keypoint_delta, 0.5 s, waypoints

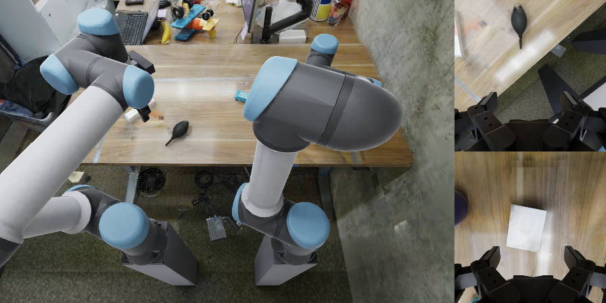R 284 800 687, 0 100 2, 0 2 -100, 85. L -292 623 524, -1 100 -3, 74 -1 -68, 85. Camera 918, -2 86 52, 100 2 0

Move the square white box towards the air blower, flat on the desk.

R510549512519501495484498498 L500500500
